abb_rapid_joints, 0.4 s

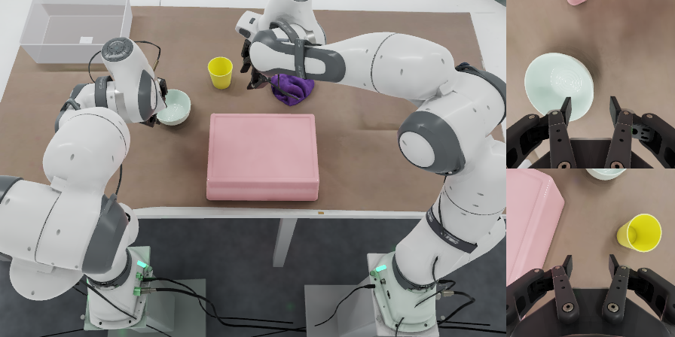R joints 26 14 12 -107 13 134 -80, 504 45 144, 4 32 -95, 93 34 16, 54. L joints 18 -30 -37 -154 -28 138 114, 412 299 96, 18 -6 -98, -93 31 -19, 52. Camera -276 30 1121, 45 0 -89, 1 -100 1
T_ROB_R: MoveAbsJ [26.0,14.0,12.1,-106.8,13.1,134.3,-80.4], vmax, fine, tool0;
T_ROB_R: g_MoveTo 54.2;
T_ROB_L: MoveAbsJ [17.6,-29.7,-37.4,-154.5,-28.4,138.5,113.5], vmax, fine, tool0;
T_ROB_L: g_MoveTo 51.6;

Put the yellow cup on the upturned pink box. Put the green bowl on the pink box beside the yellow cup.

T_ROB_R: MoveAbsJ [30.9,24.4,10.6,-91.1,-0.2,126.4,-72.2], vmax, fine, tool0;
T_ROB_R: g_MoveTo 53.7;
T_ROB_L: MoveAbsJ [17.9,-27.1,-38.5,-155.2,-28.5,141.8,113.4], vmax, fine, tool0;
T_ROB_L: g_MoveTo 51.9;
